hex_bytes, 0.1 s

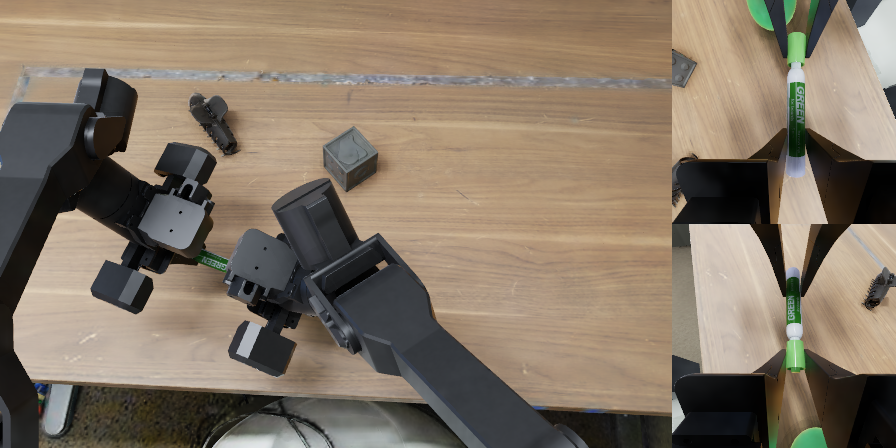R -93 668 258, -59 73 35, 37 -14 92, 13. L -170 667 293, 39 92 -2, -38 14 -91, 14. Camera 758, -1 90 44, 100 1 0

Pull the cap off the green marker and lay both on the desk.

7E68067EC800800800FFF7E38047FB7FF7E77FBFFF
